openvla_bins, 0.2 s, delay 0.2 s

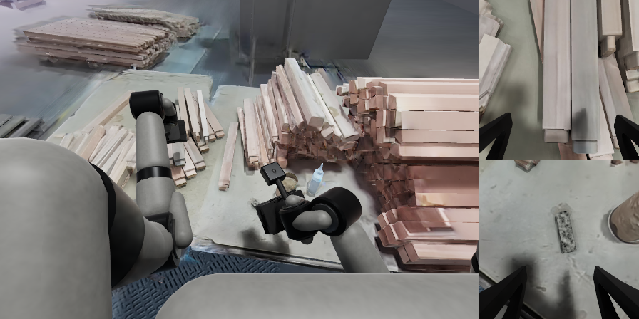R 79 128 593, -27 18 95, 90 -31 31, 60. L -231 -62 738, -13 21 97, 97 -16 17, 89. Base. Camera 602, 1 -70 -71

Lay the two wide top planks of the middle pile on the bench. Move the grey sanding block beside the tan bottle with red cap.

128 128 128 128 128 128 170 128 128 128 128 128 128 253 136 126 128
